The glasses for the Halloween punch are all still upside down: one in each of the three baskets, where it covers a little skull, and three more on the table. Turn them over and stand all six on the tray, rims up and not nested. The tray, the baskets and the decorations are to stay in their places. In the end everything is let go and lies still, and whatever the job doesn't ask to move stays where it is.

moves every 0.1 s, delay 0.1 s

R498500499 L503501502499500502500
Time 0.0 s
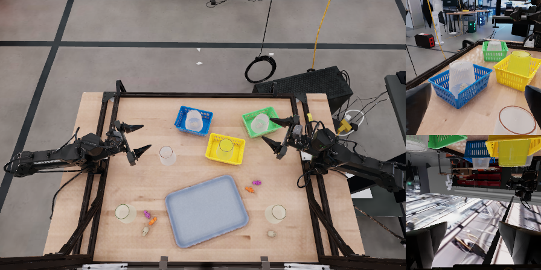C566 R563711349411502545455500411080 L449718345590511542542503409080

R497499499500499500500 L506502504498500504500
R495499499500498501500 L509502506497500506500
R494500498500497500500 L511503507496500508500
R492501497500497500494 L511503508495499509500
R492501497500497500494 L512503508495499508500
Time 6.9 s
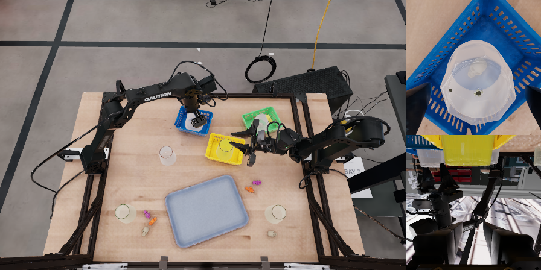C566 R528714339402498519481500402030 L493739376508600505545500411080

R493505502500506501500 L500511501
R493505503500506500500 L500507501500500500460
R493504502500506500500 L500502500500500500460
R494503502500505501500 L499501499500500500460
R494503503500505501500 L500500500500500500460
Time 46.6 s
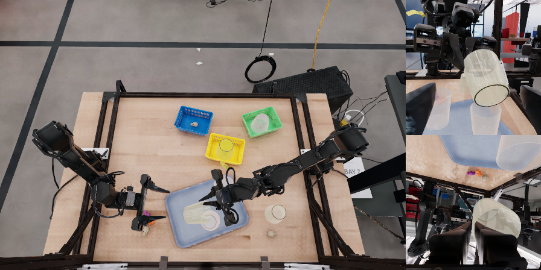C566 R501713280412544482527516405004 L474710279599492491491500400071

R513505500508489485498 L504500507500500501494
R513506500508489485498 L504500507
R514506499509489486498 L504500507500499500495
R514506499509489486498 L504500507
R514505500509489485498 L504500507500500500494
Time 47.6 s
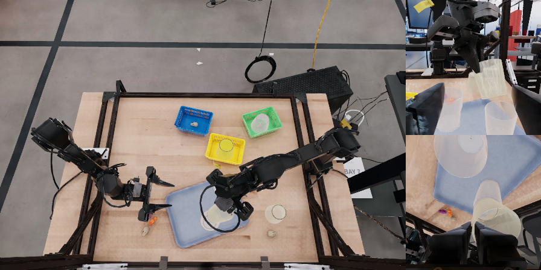C566 R515719280455586477568516429004 L478710286599493492492500400055

R514506500508489485498 L504500507500499501494
R514506501509489485498 L504500507
R514507501509489486498 L504499506500500500494
R514508500508490486498 L504499507
R511511500507491488498 L504499507500500500494
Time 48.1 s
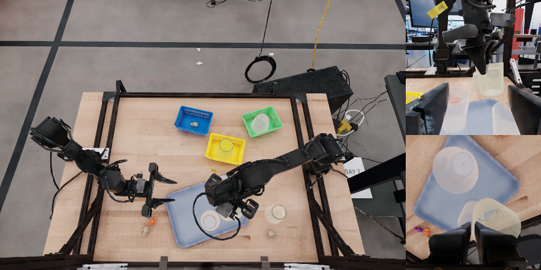C566 R522722280483597485583506444004 L480710290600494492492500400047

R508513500506492490498 L504500507
R505514499505494492498 L504500507499499500495
R503514499504496494498 L504500507
R500514499502497496498 L504499507500499500494
R499515499501497497498 L504500506500500500495
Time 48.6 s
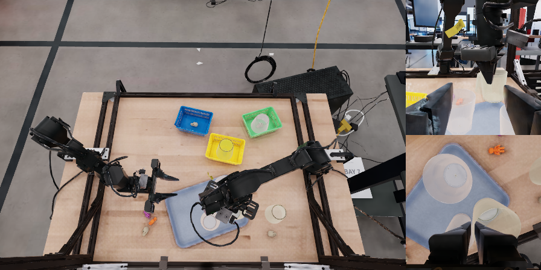C566 R525729280499600493589497454004 L482710293600494494494500400040

R499509500 L503499504
R499508500501499499498 L503499504
R499510499501499499498 L503499505
R499509499 L503500504
R499508499501499498498 L502499503500500500494
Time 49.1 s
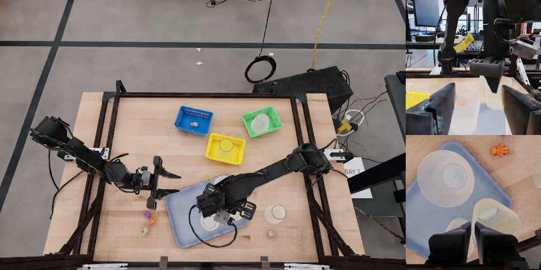C566 R525734279502600494590496456003 L483710296600495494494500400036

R499508500 L502500504500499500494
R499509499501499499498 L503499504
R500506500 L502499503
R500506500 L502499502
R499506500501499499498
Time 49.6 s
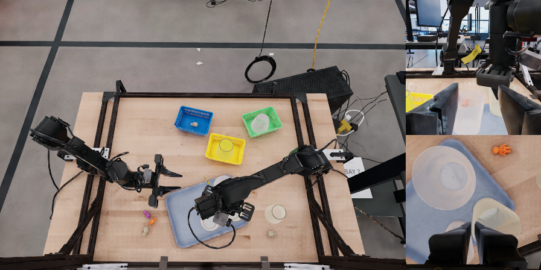C566 R524738279504600495590494457003 L484710297600495494494500400031

R499506499 L501499501
R499505499 L501499501
R500505500500499499498
R500506500
R499505500
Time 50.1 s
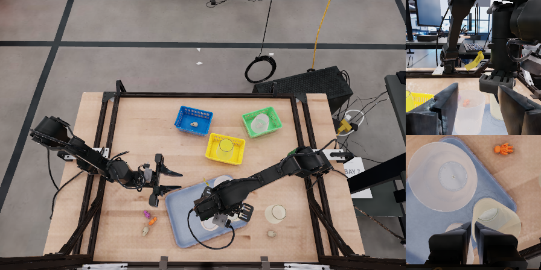C566 R524740279505600496590494458003 L485710298600495494494500400031

R500505500
R500505500
R500506499501499499498
R500503499
R499503500
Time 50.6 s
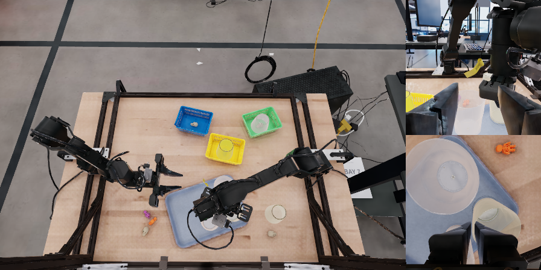C566 R524743279506600497590493458003 L485710298600495494494500400031

R499503500
R500505501
R500504501
R500503500
R500502500
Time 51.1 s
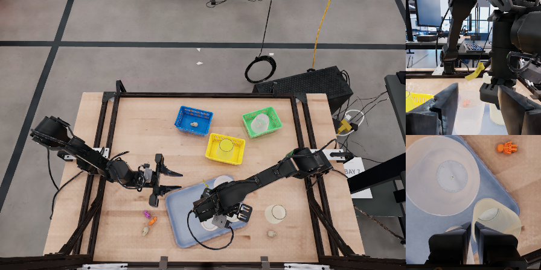C566 R524744279506600497591493458003 L485710298600495494494500400031

hold
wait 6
R500501500500500500516
R500502500500500500516
R500501500500500500512
hold
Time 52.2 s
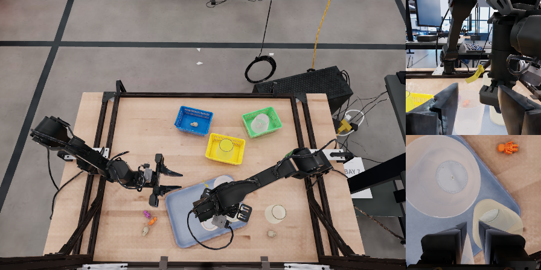C566 R524745279507600497591493458017 L485710298600495494494500400031

hold
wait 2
R500493500500501500500
R500486500500503500500
R499478502500505500500
R499474504500507500500
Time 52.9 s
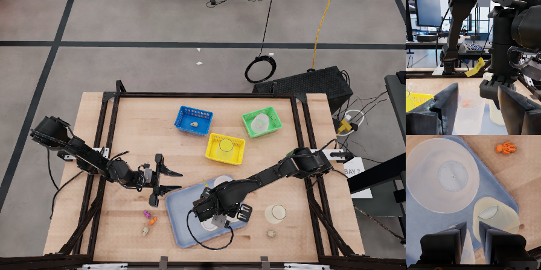C566 R524741279506600497590493457017 L485710298600495494494500400031

R498476514500512501511
R497482522501517501511
R495489529501520500516
R495493531501520500511
R495495531501520500516
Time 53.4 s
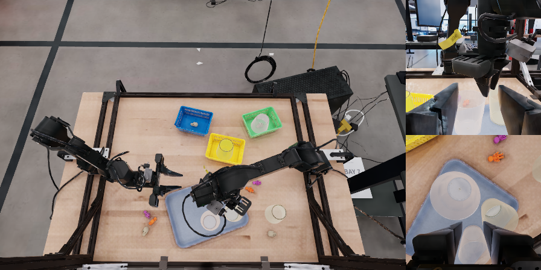C566 R522732288504600497576494435034 L485710298600495494494500400031

R495495531501520500511
R496496530501520500515
R496496530501520501510
R495496531501520501513
R495497531501520500509
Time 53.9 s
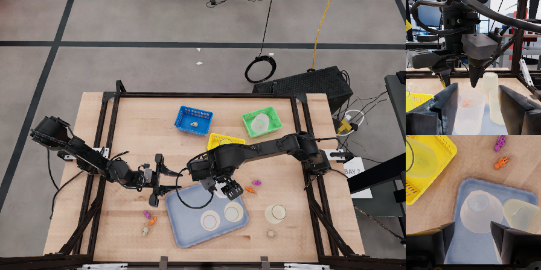C566 R520729304502600497550496413056 L485710298600495494494500400031

R495497531501520500512
R495498532501521500508
R495499531501521501510
R495500531501520501506
R495500529501519500508
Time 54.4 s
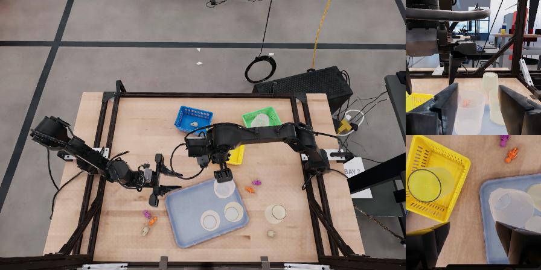C566 R517728319500600498516498401072 L485710298600495494494500400031

R496500525501516500505
R497501520501513500500
R497502516500510500500
R498502513500508500500
R498502511500507500500
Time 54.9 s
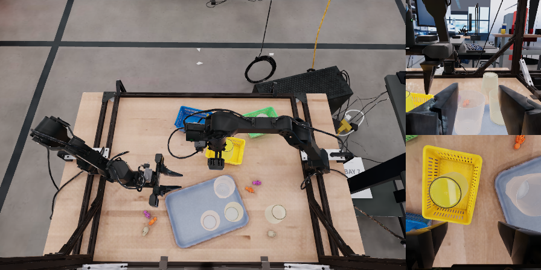C566 R515728330500600500493500400078 L485710298600495494494500400031

R499502509501506500500
R499501507500505500500
R500502506500504500500
R499502506500504500500
R499502505500503500500
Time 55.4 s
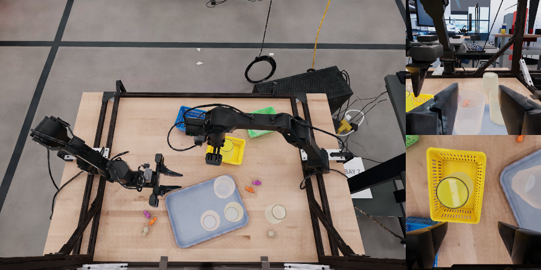C566 R515728334499600500484500401078 L485710298600495494494500400031

R499501505500503500500
R499501505500503500500
R499501504
hold
hold
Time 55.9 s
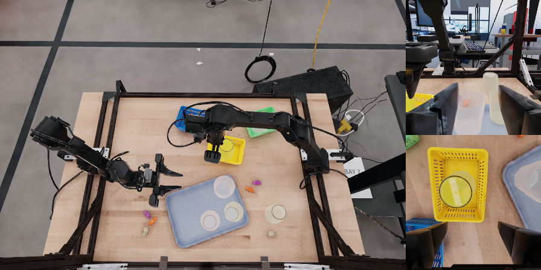C566 R514728336499600500480500402078 L485710298600495494494500400031

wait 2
R504503502 L501500502
R508504504 L502501504501498500500
R511505506 L504501506500497499500
R512505505 L505500506500496499500
R513505506 L506499508500496499500
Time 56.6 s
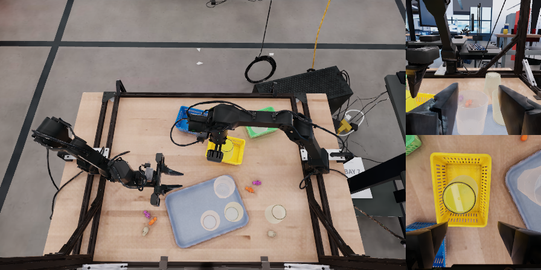C566 R518730337499600500479500402078 L486711299600494497497500400031

R513505506 L506500508500496499500
R513505506 L506500507500497499500
R512506506 L506500507500497498500
R511507505 L507500506500497499500
R511508505 L507500506500497499500
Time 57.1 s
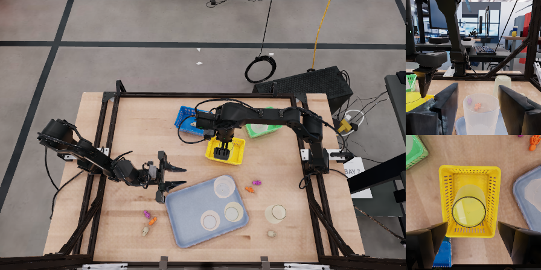C566 R524733340499600500479500402078 L488711303600492502502500400031

R507511503 L507500506
R504513502 L507501506500497499500
R501514501 L507500505
R500515501 L507500504500498499500
R500513500 L507501505501498499500
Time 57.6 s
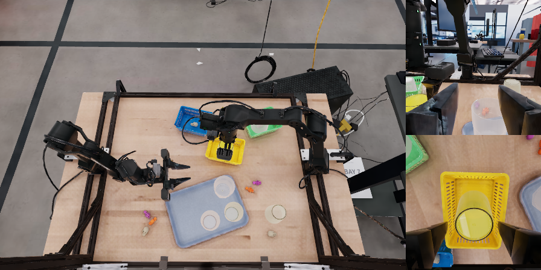C566 R526738342499600500479500402078 L492711306599491507507499400031

R501513500 L507500504501498499500
R500507500500500500460 L507500505500498499500
R500503500500500499460 L508500505500498499500
R500501500500500500460 L508500505500498499500
R500500500500500500460 L508501505500498500500
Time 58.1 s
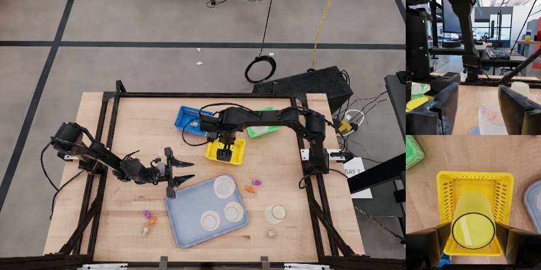C566 R526742342499600500479500402065 L495711309599489511511500401031

R502501500500500499460 L507501505500498500500
R500501500500500500460 L508499504500498499500
R501497500500500502490 L508500504
R503492500500499503490 L508499505500498499500
R503488500500499504490 L508500505
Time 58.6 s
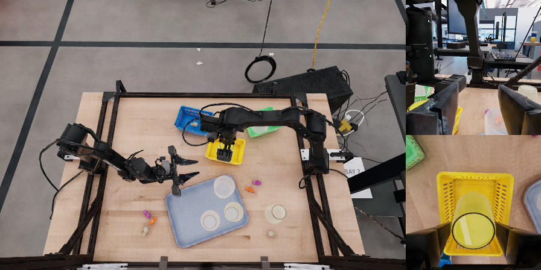C566 R527742342498600500479500402065 L499712311598488514514500401031

R502486500501499505490 L508500504500498499500
R503485499500499505490 L507500504
R503485500500499505490 L508500504500498499500
R503486500500499505490 L508499504
R503486500500499505490 L508500504500498500500
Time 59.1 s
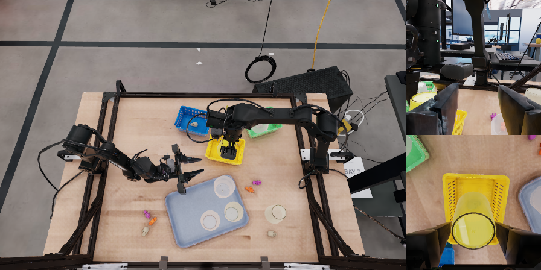C566 R528735342490600501481499402065 L503712313598487517517500401031

R503486499500499506490 L508500505
R503486500500499506490 L508500505500498499500
R503486499501498507490 L506500503
R502486498501498508490 L505500502
R501487497500498512490 L504500502
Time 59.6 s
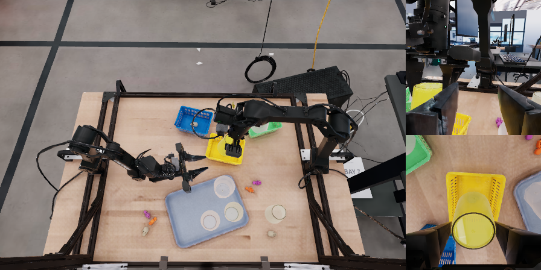C566 R530728342480598501483498401065 L506712315597486519520499402031

R500487495500497516490 L504499502
R498490494500497519490 L502500501
R498491494501496520490
R498494494501496520490
R498494493501496520490
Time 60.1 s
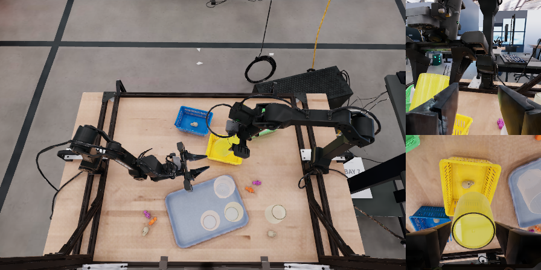C566 R529723339452588500490494401065 L508712316597486520520499402031

R497494492500497520490
R497494492500497519490
R497494493501497519490
R498493493501496520490
R498494493501496520490
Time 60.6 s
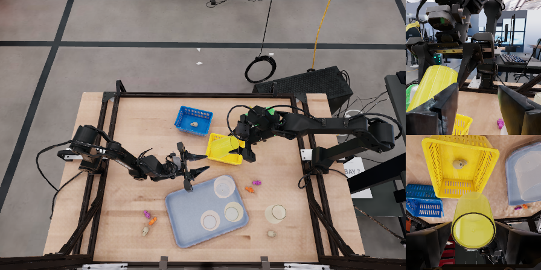C566 R528720335426567497498493400065 L508712316597486520520499402031

R498494493500496519490
R499496496500498512490
R499496496500498511490
R499495495501498513490
R500496496501498513490
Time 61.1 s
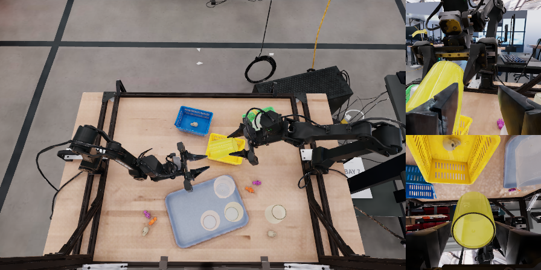C566 R527718333411545493505494400065 L508712316597486520520499402031

R499496495500498512490
R499496496500498511490
R499496496500498511490
R500497496500498508490
R500497497500498509490
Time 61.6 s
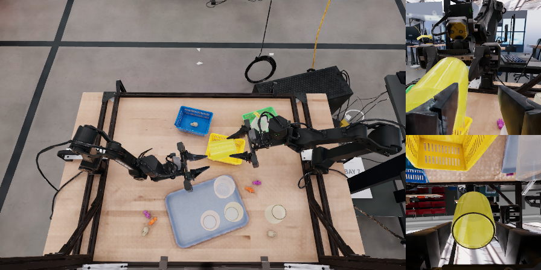C566 R527716331404527490509496400065 L508712316597486520520499402031

R499497496500498510490
R500497495500498511490
R499496497500499509490
R500497496501498509490
R500498496501498510490
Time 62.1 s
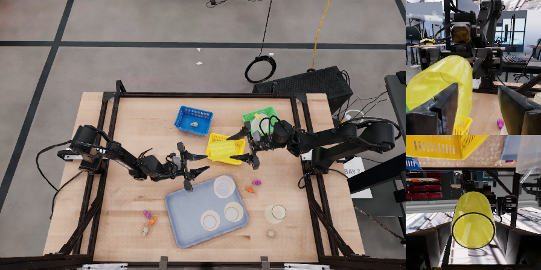C566 R526715329401511488512498401065 L508712316597486520520499402031

R500496496500498511490
R500497497500498509490
R500497497500499507490
R499499498500499504490
hold
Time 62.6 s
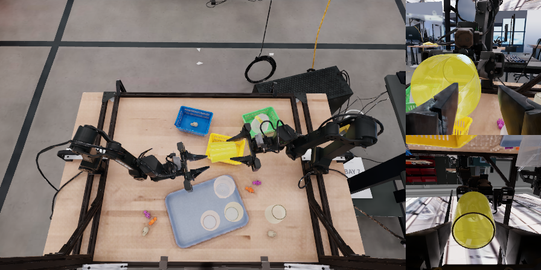C566 R526713327401496485515501401065 L508712316597486520520499402031

hold
hold
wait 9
L504500501501499500500
L508501501
L511501502
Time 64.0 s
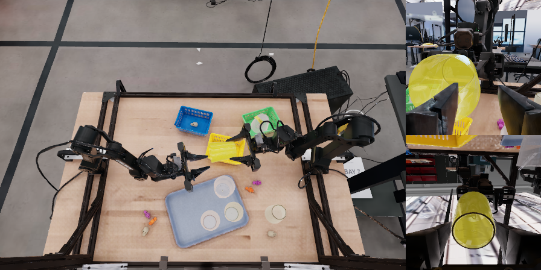C566 R526713327401495485515501401065 L509712316597486520520500402031

L512501502
L513500502500500501495
L512500502500500501495
L511499501500500500495
L510500501
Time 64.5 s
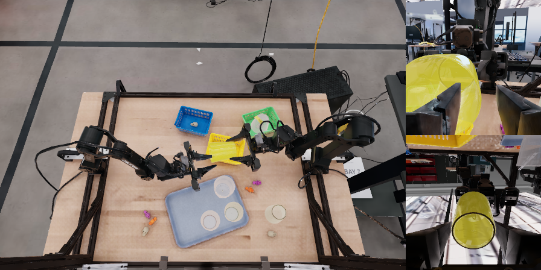C566 R526713327401495485515501401065 L514713317597487520521501402026

L506500500500500500474
L502500500500500500475
L501500500500500500487
L501500499500500500495
L500500500500500500495
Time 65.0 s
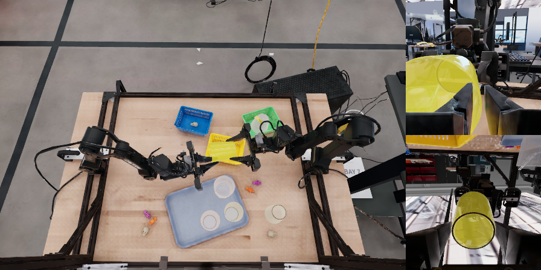C566 R526713327401495485515501401065 L516713317597487521521501402006

L500500499500500500495
R500499500500500500516
R500499500500500500516
R500500500500500500514
hold
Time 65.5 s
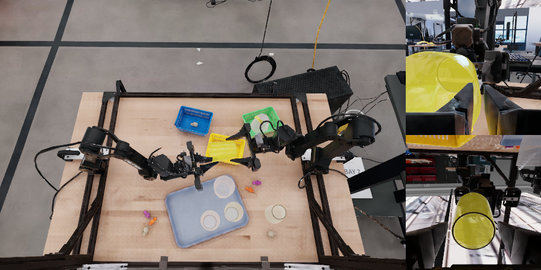C566 R526713327401495484516501401078 L516713317597487521521501402005

hold
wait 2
R505501500 L495499500
R510501501 L491500499
R513501502 L487500498
R513501503500500499500 L486500498499501501496
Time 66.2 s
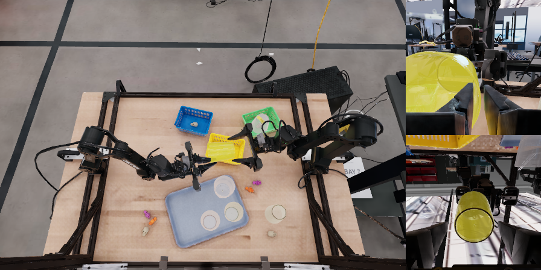C566 R529714328401496485515501401079 L514713317597488520520501402005

R511502506499502495500 L489501494500502506496
R509504509497504491500 L492501491501503510496
R508505511496505489500 L495503487502504514496
R507504513496506488500 L495502486502505516496
R507503513496506488500 L495501486502505518496
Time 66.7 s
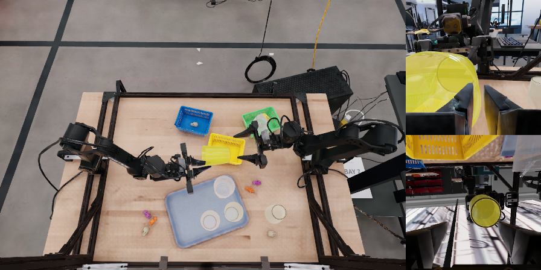C566 R534715332401508490510495401079 L510714313599502516516505401005

R507504513496506488500 L495503486502505518496
R507504513496506488500 L495503486502505518496
R507504513496506488500 L495502486502505517496
R507504514496506488500 L495502485502505517496
R507505513496505487500 L495502486502505518496
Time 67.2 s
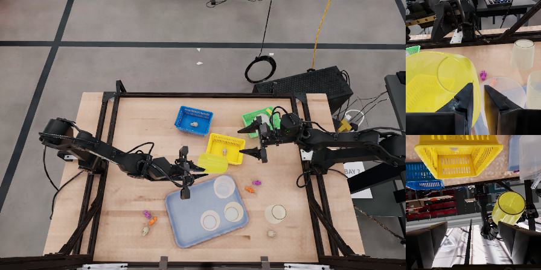C566 R537718338404529499497486401079 L507715306594533508504512401005

R507504513496506487500 L495502487502505518496
R507505513496506487500 L495501487502505517496
R507504513496506488500 L494502486502505517496
R507504513496506488500 L494503485502506518496
R507505513496506487500 L494502486502505518496
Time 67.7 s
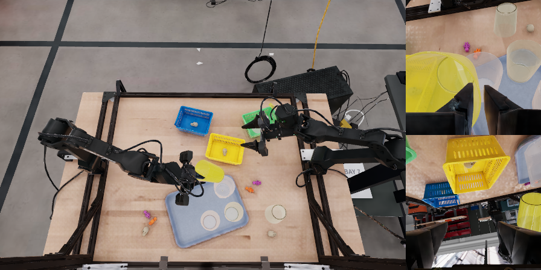C566 R541720345413549505484481403079 L504716299580560502491515402005

R507504513496506487500 L494503486502505518496
R508504513497506488500 L494503485503505518496
R508505513496506488500 L494503487503505518496
R507505512496505488500 L494502487502505518496
R507504512496505488500 L493503487502505518496
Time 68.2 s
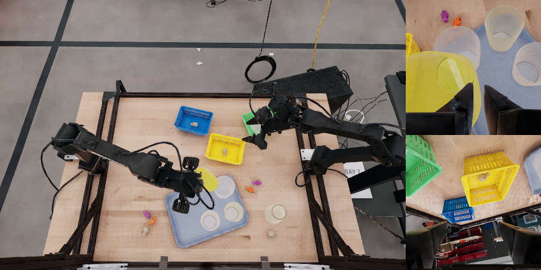C566 R545723351427568509469480407079 L501717292558582499478514403005

R508505513496506488500 L494504486502506517496
R507505513496506487500 L494505486502506517496
R507504513497506488500 L495509488502505516496
R508504512496505488500 L496511490502504514496
R508505513496505488500 L498514493501503510496
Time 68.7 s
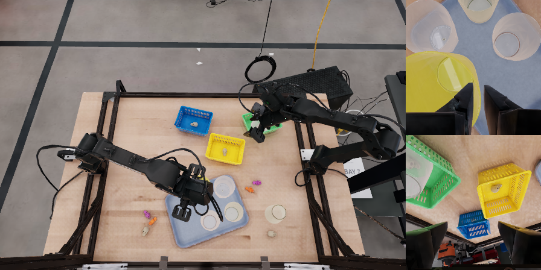C566 R549726357444582511457482412079 L499720286531595498467509406005

R508506512496506488500 L499514495501502507496
R507505512496506488500 L500514497500501505496
R508505512496506488500 L501515499500501503496
R507504512496505489500 L501515500
R507505511497505490500 L501513500501501502496
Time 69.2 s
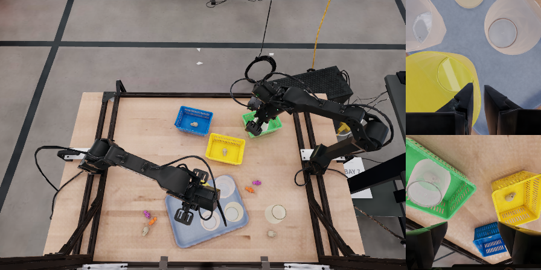C566 R552729363464593509445486417079 L498727284521598498463506407005

R504503508498503493500 L501509500
R504503507498503494500 L501508500
R504502508498503493500 L501509500
R505503507498503493500 L501509500500500501496
R503501505499502496500 L501505500
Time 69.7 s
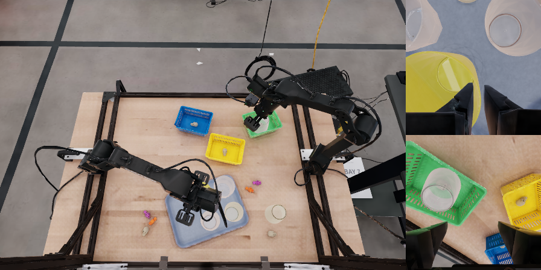C566 R555730367477597506439491421079 L499732284520598498463506407005

R503502504499502496500 L501506500
R503502505499503495500 L501506500
R503502506498503495500 L500506500500501501496
R503502506498502495500 L500506500
R502501505499502496500 L501505500
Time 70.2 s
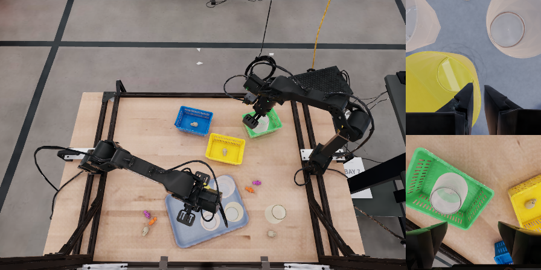C566 R557732370486599505435494424079 L499735284518598499462506408005

R502501504499502497500 L500505500
R502501504499501497500 L500505501
R502502504499501497500 L500505500
R502501504499501497500 L501504500
R502501504499502497500 L500504500
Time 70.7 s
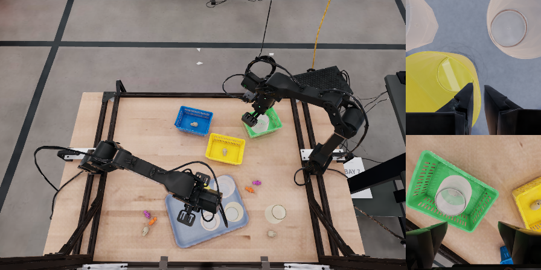C566 R558733371491600503433496426079 L499737284518598499462506408005

R502501504499502496500 L499505501
R501501503 L500503500
R502501503500501498500 L500503500
R502501503499501498500 L500504499
R502501503499502497500 L500505500
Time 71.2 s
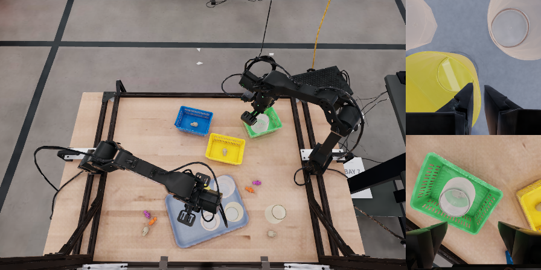C566 R559733373496600501431498428079 L499739284518598499462506408005

R501501503500502497500 L500504500
R500500503 L500502500
hold
hold
hold
